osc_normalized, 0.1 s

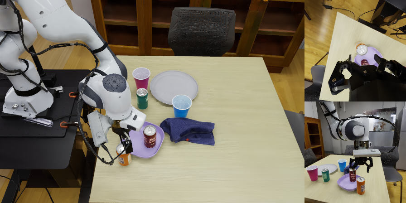R 431 -247 143, 0 2 -100, -37 93 2, 88. Camera 542 -783 1003, 0 66 -75, 100 0 0

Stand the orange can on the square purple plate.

[0.006, 0.004, 0.001, -0.001, -0.008, 0.003, -1.00]
